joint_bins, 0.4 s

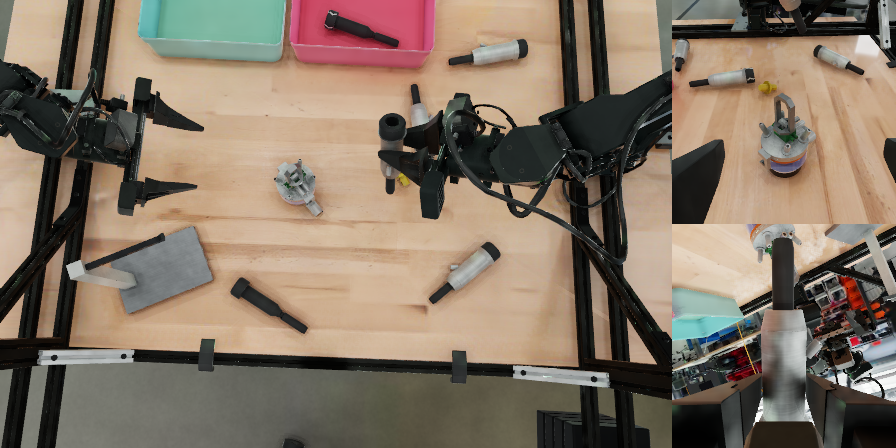R joints 27 71 42 5 36 39, -72 -85 228, 21 92 -33, -87 33 36, 30. L joints -35 42 24 -8 -32 -14, -83 191 190, -2 -93 -38, -100 2 0, 79. Camera -309 -16 884, 20 0 -98, 4 -100 0

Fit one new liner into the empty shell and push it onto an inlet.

104 207 207 116 79 75 0 128 128 128 128 128 128 254
